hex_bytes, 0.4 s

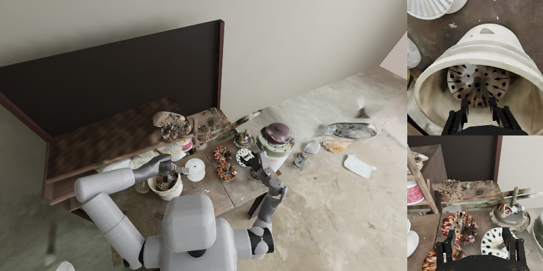R 236 955 589, -36 25 90, 93 -1 37, 72. L -259 1025 491, -16 96 22, 6 23 -97, 33. Camera 1216, -2 79 62, 100 3 0

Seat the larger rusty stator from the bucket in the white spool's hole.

8008008008008008000007FB8168357CD7F17F7883
